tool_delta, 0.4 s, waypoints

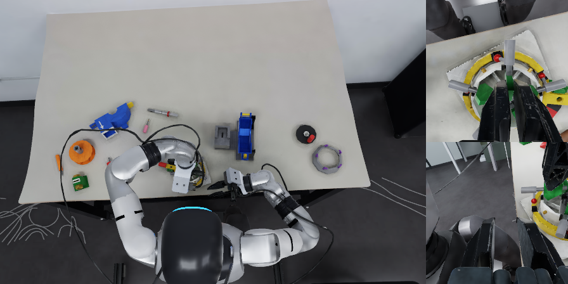R -12 977 183, -94 29 -16, -9 23 97, 20. L -90 991 235, -3 98 -18, -99 -1 16, 5. Camera 1051, -1 94 34, 100 1 0

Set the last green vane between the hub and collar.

R500500500500500500501 L498500508500500500495
